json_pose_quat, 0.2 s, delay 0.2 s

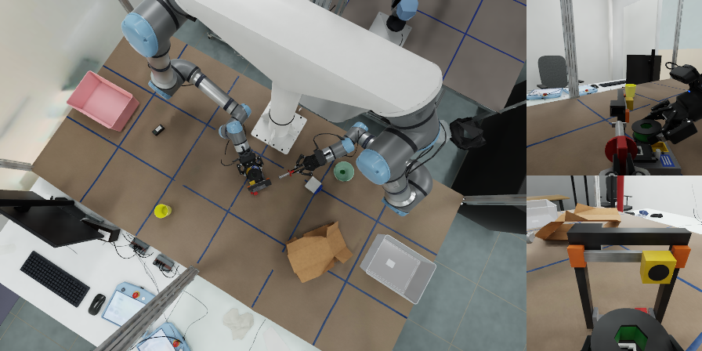R 335 33 93, 50 67 -55, 80 -60 0, 79. L 220 212 178, 78 -56 -26, -58 -81 0, 10. Camera 445 151 1362, -10 -6 -99, -50 87 0
{"right": {"position": [0.335, 0.033, 0.093], "rotation": [0.210, -0.788, -0.394, -0.424], "gripper": 0.079}, "left": {"position": [0.220, 0.212, 0.178], "rotation": [0.186, 0.754, -0.245, 0.580], "gripper": 0.010}}

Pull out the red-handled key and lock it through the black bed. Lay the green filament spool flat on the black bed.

{"right": {"position": [0.343, 0.044, 0.078], "rotation": [0.211, -0.787, -0.394, -0.425], "gripper": 0.066}, "left": {"gripper": 0.000}}
